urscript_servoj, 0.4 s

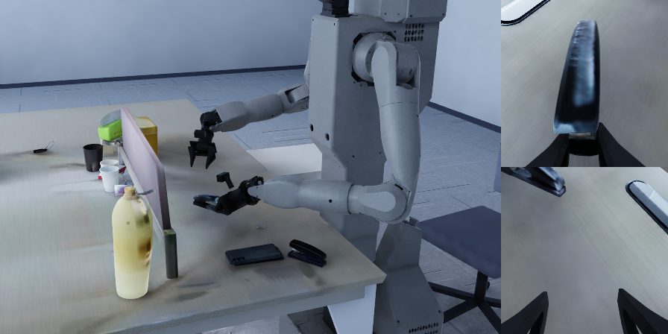R joints 18 -49 -5 99 -16 -12 58, 465 -374 118, 41 68 -61, 87 -50 2, 58. L joints 10 28 -47 -100 18 30 14, 475 -79 57, 41 -71 -57, -86 -51 1, 22. Camera 1019 1694 887, -33 -88 -34, -94 35 0
servoj([0.3128, -0.8557, -0.0923, 1.7303, -0.2720, -0.2020, 1.0062]) # right
rq_move(92) # right
servoj([0.1686, 0.4877, -0.8284, -1.7538, 0.3118, 0.5255, 0.2518]) # left
rq_move(192) # left

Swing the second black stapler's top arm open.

servoj([0.1756, -0.8939, 0.0430, 1.6485, -0.2310, -0.1445, 1.1142]) # right
rq_move(98) # right
servoj([0.4048, 0.4251, -0.9831, -1.5555, 0.2534, 0.4129, 0.5625]) # left
rq_move(255) # left
